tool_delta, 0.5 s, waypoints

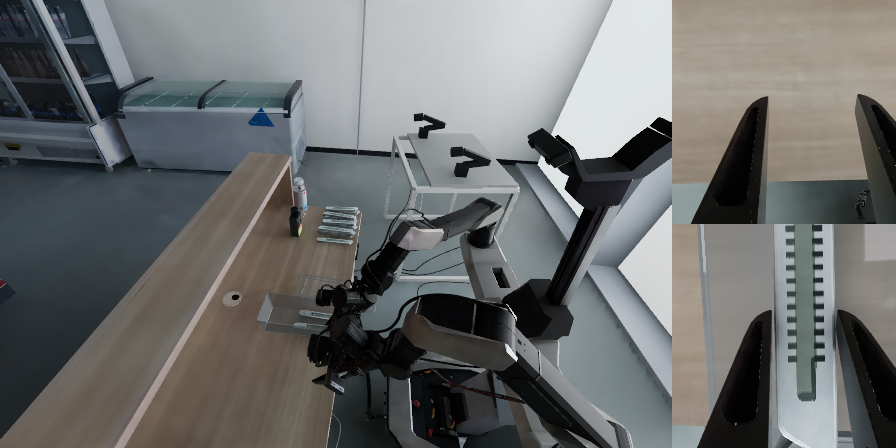R -25 827 523, -61 79 -4, 17 17 97, 23. L -42 728 340, -70 70 12, 17 0 99, 33. Camera 864, 0 62 78, 100 0 0

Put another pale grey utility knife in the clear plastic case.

R504500499500500500503 L500500500500500500501
